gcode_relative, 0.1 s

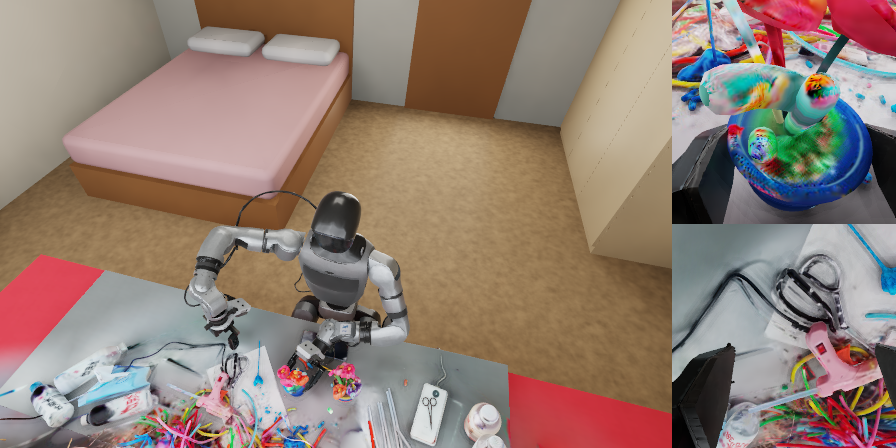R 248 -256 141, 5 -2 -100, 42 91 0, 79. L 273 -39 52, 87 -35 -35, -38 -93 -2, 69. Camera 664 195 1141, -67 -20 -71, -28 96 0

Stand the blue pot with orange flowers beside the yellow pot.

T1 G91 G1 X0.0 Y0.0 Z0.0 A0.0 B0.0 C0.0 S79.8
T2 G91 G1 X0.0 Y0.4 Z-0.8 A0.0 B0.0 C0.0 S28.7
